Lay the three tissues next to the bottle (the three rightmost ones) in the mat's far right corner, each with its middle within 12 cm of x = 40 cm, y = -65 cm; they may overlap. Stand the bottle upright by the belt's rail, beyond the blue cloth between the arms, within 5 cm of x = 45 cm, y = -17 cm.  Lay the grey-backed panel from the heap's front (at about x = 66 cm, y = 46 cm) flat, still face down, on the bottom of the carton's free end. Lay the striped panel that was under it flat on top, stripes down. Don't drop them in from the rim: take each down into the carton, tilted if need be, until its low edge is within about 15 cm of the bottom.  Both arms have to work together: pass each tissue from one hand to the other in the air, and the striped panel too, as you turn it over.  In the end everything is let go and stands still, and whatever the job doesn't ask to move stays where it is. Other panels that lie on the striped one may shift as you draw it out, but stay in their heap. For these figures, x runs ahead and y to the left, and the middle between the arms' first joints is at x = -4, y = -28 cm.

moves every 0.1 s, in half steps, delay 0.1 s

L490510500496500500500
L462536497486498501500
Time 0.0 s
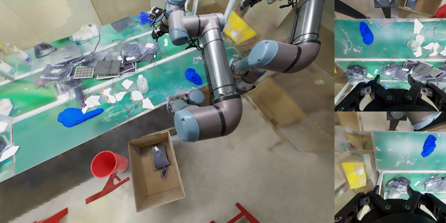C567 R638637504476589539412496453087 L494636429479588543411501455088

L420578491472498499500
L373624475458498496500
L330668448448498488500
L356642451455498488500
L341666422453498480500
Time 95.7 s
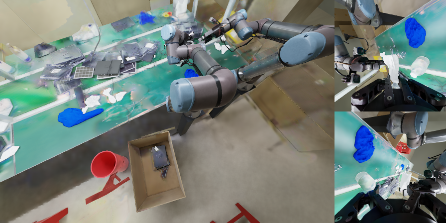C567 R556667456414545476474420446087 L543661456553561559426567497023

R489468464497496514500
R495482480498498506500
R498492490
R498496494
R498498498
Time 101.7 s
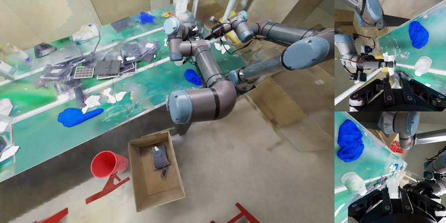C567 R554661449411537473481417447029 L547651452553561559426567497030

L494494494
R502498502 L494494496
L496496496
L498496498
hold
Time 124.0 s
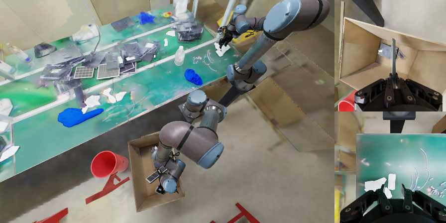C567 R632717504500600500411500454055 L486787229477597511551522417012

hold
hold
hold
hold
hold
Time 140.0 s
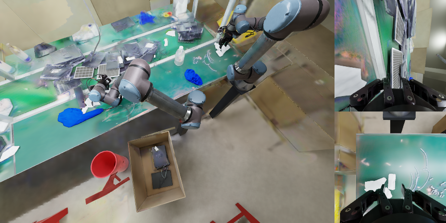C567 R632717504500600500411500454055 L369726424489550586490413549030

L495528538
L494520540
L494514542
L494510544
L494506546
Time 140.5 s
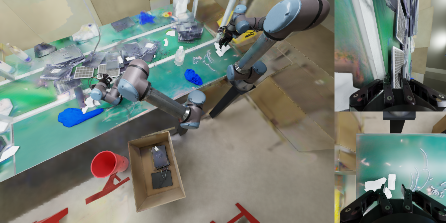C567 R632717504500600500411500454055 L369730429489550586490413549030

L494504548
L495502536
L497502526
L499500516500500500470
L498498508500498500470
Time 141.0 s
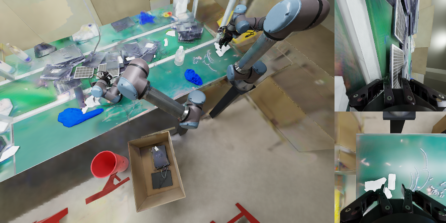C567 R632717504500600500411500454055 L368730435489550586489414549031

L500496504500498500470
L500494502
L500492502500500500479
L500490502500500500479
L502486490500500500479
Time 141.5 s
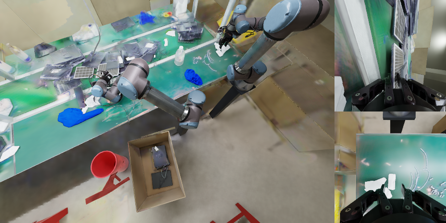C567 R632717504500600500411500454055 L368730436488550586489413549022

L503482480
L505480470
L506478460
L504478454
L506478452
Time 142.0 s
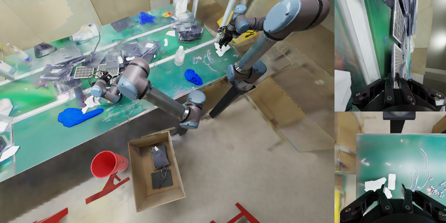C567 R632717504500600500411500454055 L368728433488550586489413549020

L506478452
L504482458
L504478460
L504476460
L504472460
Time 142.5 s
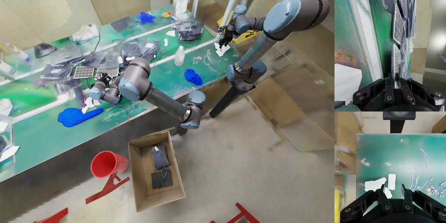C567 R632717504500600500411500454055 L369725426488550586489413549018

L504470458
L504470458
L504468456
L506468456
L506470458
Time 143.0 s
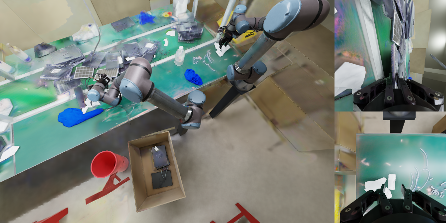C567 R632717504500600500411500454055 L370720421488550586489413549015

L505466462
L505462468
L503456472
L503454474
L503452476
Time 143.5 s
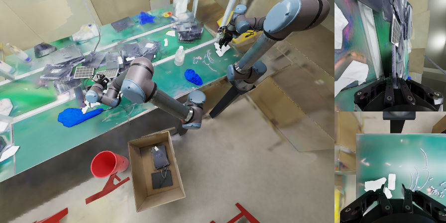C567 R632717504500600500411500454055 L370716416488550586489414549013

L503452476
L503450478
L503450478
L503460482
L502472488
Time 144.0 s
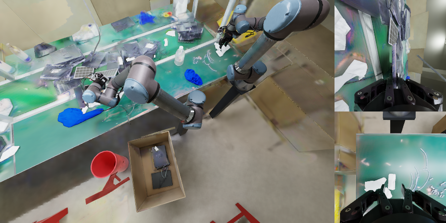C567 R632717504500600500411500454055 L371709413488550586489414549012

L502482492
L502488494
L502492496
L502494498
L500496498
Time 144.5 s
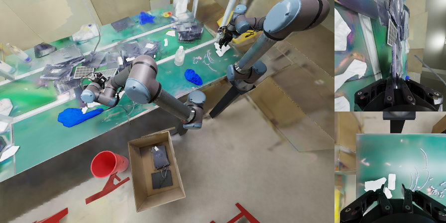C567 R632717504500600500411500454055 L371707412488550586489414549012

hold
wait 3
L504494510500502498490
L519476533498502492490
L543446570495502480490
L576412615493504468490
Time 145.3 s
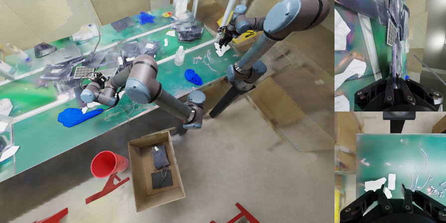C567 R632717504500600500411500454055 L372705413489550586488414549012

L618382656488504454490
L663352686482506445490
L640380651484504455490
L680364657480504449490
L638402611485502463490
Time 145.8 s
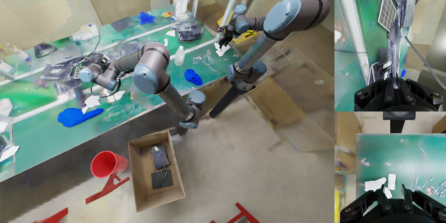C567 R632717504500600500411500454055 L388688434503556583472421554012

L687380623478504453490
L739362625470504447490
L704386600474502455490
L754372594466502451490
L692408561473502465490
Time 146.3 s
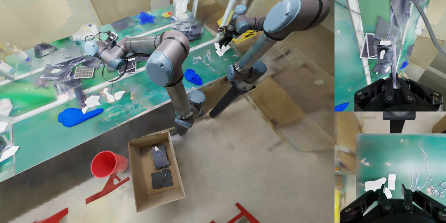C567 R632717504500600500411500454055 L420667454520563575454439564012

L738396551464502459490
L777388529458500456490
L731410517465500463490
L760406494459500464490
L769412468455500466490
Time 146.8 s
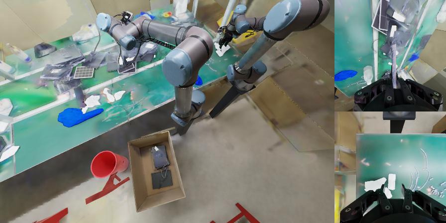C567 R632717504500600500411500454055 L453653461534569564444460573012

L713432466463500473490
L720436446459500476490
L709444430459498478490
L699450420459498480490
L675460419463498483490
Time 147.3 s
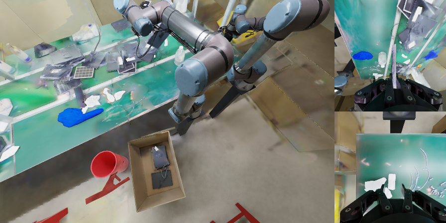C567 R632717504500600500411500454055 L487641455544575549440484579012

L632472433471498487490
L586484453480500493490
L549492470488500496490
L525498485492500498490
L512500492
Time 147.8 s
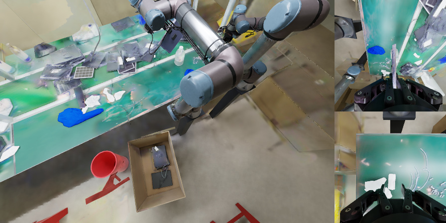C567 R632717504500600500411500454055 L506637446549578538439499579012

L506502496
hold
hold
hold
hold
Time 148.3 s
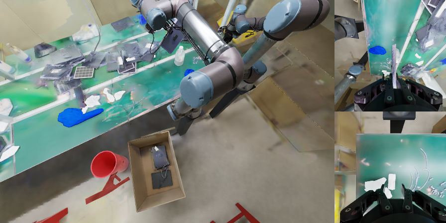C567 R632717504500600500411500454055 L507637445549579537439500579012

hold
R492498502500496502500
R472488505498486506500
R440472508499472514500
R400452510497454522500
R358428509495436532500
R320402503496420542500
R287376490498406550500
